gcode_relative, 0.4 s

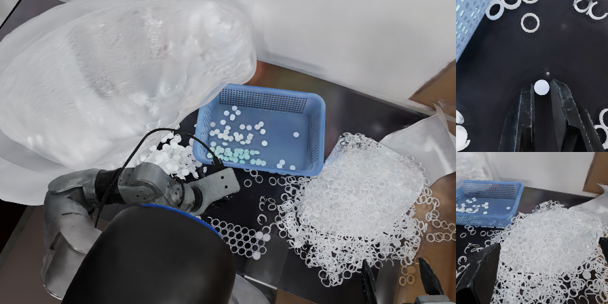R 163 -284 180, 89 35 -28, 36 -93 -1, 82. L 204 23 14, 38 -43 -81, -75 -66 0, 11. Camera 62 -41 753, 31 11 -94, 35 -94 0

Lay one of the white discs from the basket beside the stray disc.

T2 G91 G1 X-0.1 Y0.3 Z-0.3 A-0.3 B0.1 C0.1 S21.0
